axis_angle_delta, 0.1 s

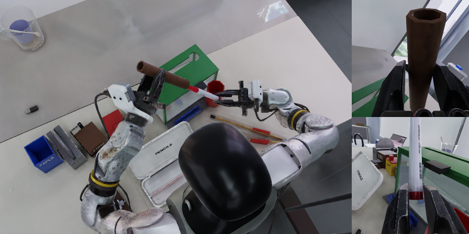R 249 -178 116, 50 86 0, 85 -50 14, 14. L 305 -28 303, 62 -77 15, -70 -45 56, 25. Camera -51 124 968, 34 -19 -92, -49 -87 0

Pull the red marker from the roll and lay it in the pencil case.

right position: -0.3 0.3 0.1; rotation: -0.85 0.28 0.44 2.0; gripper: 0.0
left position: 0.3 1.3 -0.1; rotation: 0.63 -0.22 0.74 2.2; gripper: 0.0
